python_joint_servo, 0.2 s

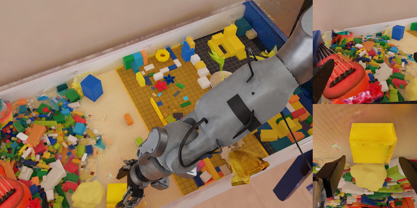R joints 28 76 -93 100 -75 25 -23, 406 148 50, 20 47 -86, -92 40 0, 75. L joints 99 -63 -56 -116 -32 10 24, 437 350 172, 93 -24 -26, -25 -97 2, 100. Camera 65 198 952, 50 -23 -83, -42 -91 0
right.servo_j([0.489, 1.333, -1.617, 1.746, -1.304, 0.444, -0.400])
right.gripper.move(0.075)
left.servo_j([1.735, -1.092, -0.971, -2.030, -0.564, 0.168, 0.424])
left.gripper.move(0.100)

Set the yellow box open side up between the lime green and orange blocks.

right.servo_j([0.448, 1.347, -1.640, 1.708, -1.334, 0.419, -0.389])
right.gripper.move(0.076)
